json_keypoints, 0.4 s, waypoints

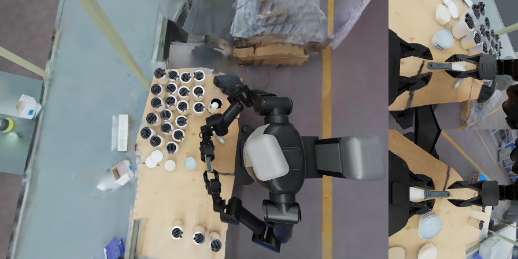R 279 27 165, -8 68 -73, 99 12 0, 32. L 269 95 168, 8 -66 -75, -99 -12 -1, 40. Camera 370 -29 1425, 0 -12 -99, -100 2 0
{"right": {"points": [289.1, -53.7, 253.3, 253.7, 24.2, 165.3, 304.9, 30.4, 165.3]}, "left": {"points": [258.8, 174.3, 257.1, 239.0, 91.4, 167.5, 298.6, 98.4, 167.9]}}

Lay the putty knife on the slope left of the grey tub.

{"right": {"points": [288.8, -53.7, 253.4, 265.0, 25.7, 165.4, 292.5, 29.0, 165.4]}, "left": {"points": [260.0, 171.1, 253.7, 256.8, 89.9, 164.5, 282.7, 93.0, 164.6]}}
